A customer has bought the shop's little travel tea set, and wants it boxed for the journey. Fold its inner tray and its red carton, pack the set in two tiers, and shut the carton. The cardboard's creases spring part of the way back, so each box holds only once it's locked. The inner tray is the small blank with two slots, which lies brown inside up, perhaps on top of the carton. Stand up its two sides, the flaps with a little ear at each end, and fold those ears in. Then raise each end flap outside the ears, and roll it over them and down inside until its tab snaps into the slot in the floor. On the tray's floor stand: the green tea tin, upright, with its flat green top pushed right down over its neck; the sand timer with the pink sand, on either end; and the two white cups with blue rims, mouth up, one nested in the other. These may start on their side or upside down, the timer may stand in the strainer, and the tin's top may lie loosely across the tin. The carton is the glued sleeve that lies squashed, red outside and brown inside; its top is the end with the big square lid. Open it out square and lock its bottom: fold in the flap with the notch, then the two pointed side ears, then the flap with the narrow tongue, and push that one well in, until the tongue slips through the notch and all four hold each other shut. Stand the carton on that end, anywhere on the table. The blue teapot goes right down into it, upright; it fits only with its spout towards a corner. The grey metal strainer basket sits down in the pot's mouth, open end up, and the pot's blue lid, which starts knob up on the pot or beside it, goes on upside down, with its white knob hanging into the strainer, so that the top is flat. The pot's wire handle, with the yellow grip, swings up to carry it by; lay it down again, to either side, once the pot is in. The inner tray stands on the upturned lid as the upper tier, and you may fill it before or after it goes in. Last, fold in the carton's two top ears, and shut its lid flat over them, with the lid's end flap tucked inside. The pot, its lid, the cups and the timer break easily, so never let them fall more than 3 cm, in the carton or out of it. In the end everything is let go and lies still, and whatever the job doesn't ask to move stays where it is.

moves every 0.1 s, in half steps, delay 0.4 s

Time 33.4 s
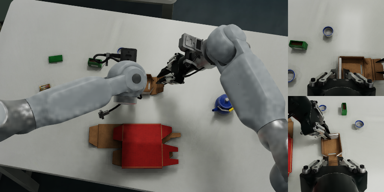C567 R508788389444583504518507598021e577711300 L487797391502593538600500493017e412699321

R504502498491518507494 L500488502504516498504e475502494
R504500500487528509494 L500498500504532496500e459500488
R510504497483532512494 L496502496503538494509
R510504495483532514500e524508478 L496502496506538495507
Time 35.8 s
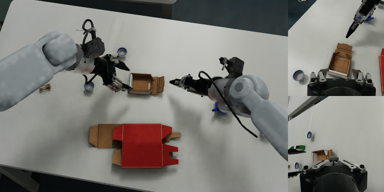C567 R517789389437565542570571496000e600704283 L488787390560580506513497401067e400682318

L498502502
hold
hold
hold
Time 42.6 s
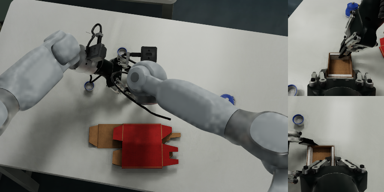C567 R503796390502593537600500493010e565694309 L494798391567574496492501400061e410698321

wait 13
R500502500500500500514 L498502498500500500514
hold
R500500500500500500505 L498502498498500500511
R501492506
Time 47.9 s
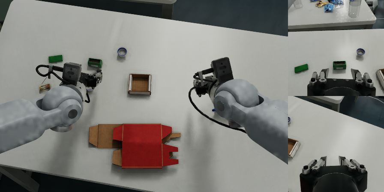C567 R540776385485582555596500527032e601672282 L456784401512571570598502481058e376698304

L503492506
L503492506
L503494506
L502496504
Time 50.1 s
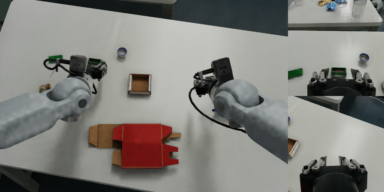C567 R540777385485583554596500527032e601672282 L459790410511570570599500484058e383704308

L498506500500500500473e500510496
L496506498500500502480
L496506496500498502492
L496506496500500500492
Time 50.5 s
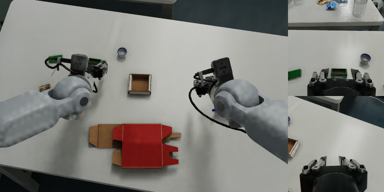C567 R540777385485583554596500527032e601672282 L459792411511570570599500484055e385705309

L498506496498500500492
L496504498
L498504498
L500504498
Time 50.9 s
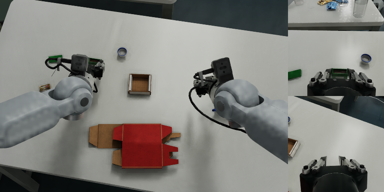C567 R540777385485583554596500527032e601672282 L459792412511570571599500484040e385706309

hold
hold
hold
hold
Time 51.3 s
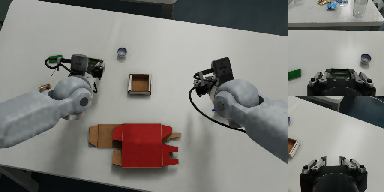C567 R540777385485583554596500527032e601672282 L459793412511570570599500484040e384705309

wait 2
L503474494
L509446489
L532448475
L553460467506498497490
L566482451e519520506
L551488465e515520505
L545484469502498498490
L547482465504494500490
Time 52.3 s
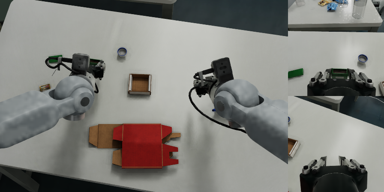C567 R540777385485583554596500527032e601672282 L461787407509571570599501486040e384704309

L568482451
L547488465
L541486470502498496490
L547484463
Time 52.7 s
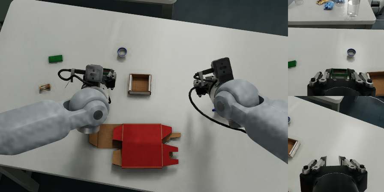C567 R540777385485583554596500527032e601672282 L469787399507571570599502488040e387707310

L564484454502498498490
L545486467e527518507
L538486474e521514506
L530486479
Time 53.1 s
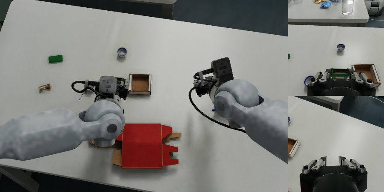C567 R540777385485583554596500527032e601672282 L478786391506571570600501490040e392709312

L534484479
L527486483502498498490
L521488488
L519488492
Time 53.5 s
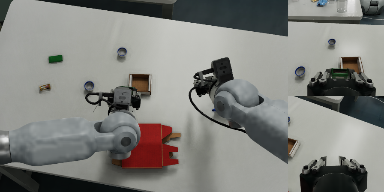C567 R540777385485583554596500527032e601672282 L486785383505571570600501491040e397712314

L516488494e513482511
L516488494e515476513
L516486496
L514488495
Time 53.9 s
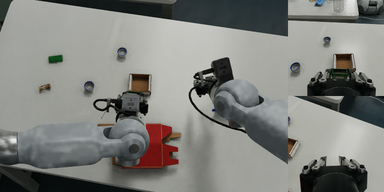C567 R540777385485583554596500527032e601672282 L490785379505571570600501492040e401713315

L510488497
L506490501e509484507
L502490504e507484507
L503488508
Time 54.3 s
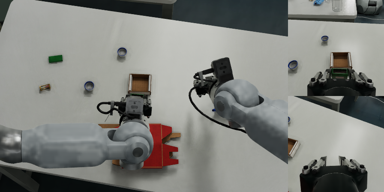C567 R540777385485583554596500527032e601672282 L493785377505571570600501492040e403711316

L503488506
L503490506
L503492506
L502494504
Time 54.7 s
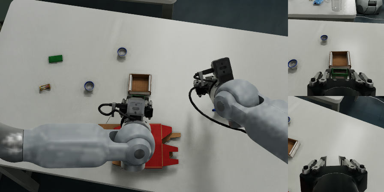C567 R540777385485583554596500527032e601672282 L493785376505571570600501492040e404709317

L500496502
hold
hold
hold
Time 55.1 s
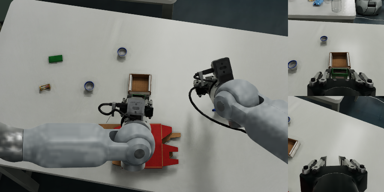C567 R540777385485583554596500527032e601672282 L493784377505571570600501492040e404709317

L502500524
L505498548
L500498562
L500498560
L498500538
L498504516
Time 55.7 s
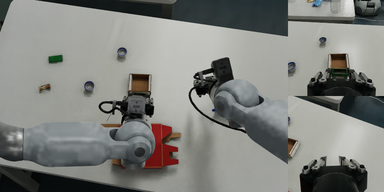C567 R540777385485583554596500527032e601672282 L494784379506571571600500491040e405709317

L502510502
L502522500
L500530500
L498532500
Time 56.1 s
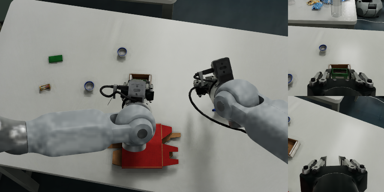C567 R540777385485583554596500527032e601672282 L494783389505570571600501492040e407708318

L498520500
L498514502
L499514506
L499516506
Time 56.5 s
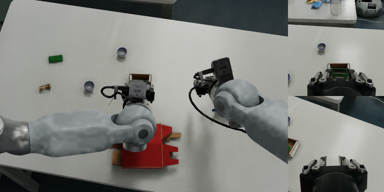C567 R540777385485583554596500527032e601672282 L495786389506570571600500492040e407709318

L498516502
L500518500
L500518498
L498512498
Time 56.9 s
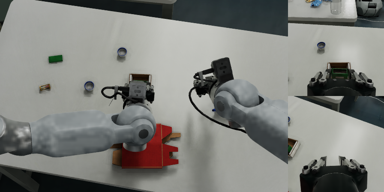C567 R540777385485583554596500527032e601672282 L495789390506570571600500492040e408710318

L498506498
hold
hold
hold
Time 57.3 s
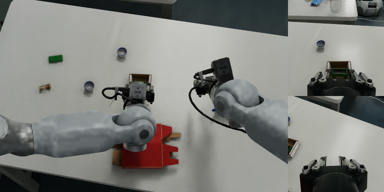C567 R540777385485583554596500527032e601672282 L495791391506570571600500492040e408711318

hold
hold
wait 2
L499498510500496500490
L498498520500494500490
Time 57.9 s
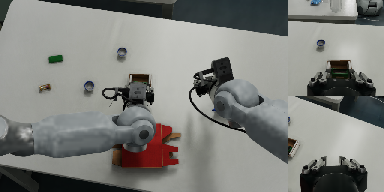C567 R540777385485583554596500527032e601672282 L495792390505570571600500492040e409712318

L500498518500494500490
L500496516
L501496514
L502496516500498498490
L503498514
L503500514
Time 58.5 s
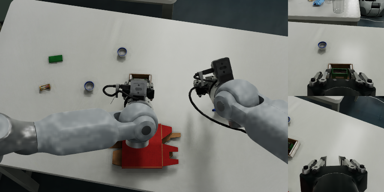C567 R540777385485583554596500527032e601672282 L494792394503570571600501495040e410712318

L503500510
L502498504
hold
hold
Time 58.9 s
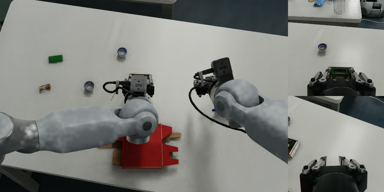C567 R540777385485583554596500527032e601672282 L494792396503570571600500496040e411712318

hold
hold
hold
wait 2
L500500500500500500508
